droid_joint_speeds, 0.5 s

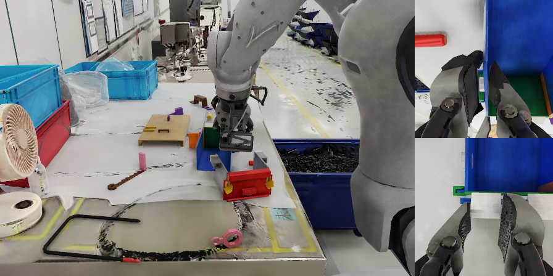R joints 58 -61 -79 -113 -2 -27 -10, 375 -118 67, 8 65 -76, 99 -14 -1, 25. L joints -50 -89 56 -98 165 30 16, 373 -8 55, -4 -28 -96, 99 -14 0, 3. Camera 447 791 400, -2 -93 -38, -100 2 0

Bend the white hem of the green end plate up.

[0.11, -0.34, 0.12, 0.03, 0.39, -0.05, 0.46, 1.00, 0.00, 0.00, 0.00, 0.00, 0.00, 0.00, 0.00, 1.00]
